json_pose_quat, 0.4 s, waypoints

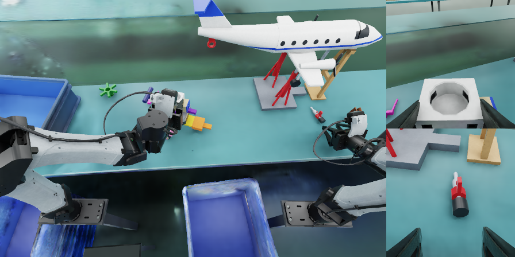R 297 -519 54, 86 19 -47, 23 -97 3, 53. L 319 67 184, 95 -26 -18, -27 -96 0, 48. Camera -85 -3 714, 49 1 -87, 1 -100 -1
{"right": {"position": [0.297, -0.519, 0.054], "rotation": [0.047, -0.852, -0.105, -0.511], "gripper": 0.053}, "left": {"position": [0.319, 0.067, 0.184], "rotation": [0.085, 0.761, -0.106, 0.635], "gripper": 0.048}}

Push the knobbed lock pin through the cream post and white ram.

{"right": {"position": [0.312, -0.531, 0.043], "rotation": [0.067, -0.850, -0.114, -0.511], "gripper": 0.054}, "left": {"gripper": 0.046}}
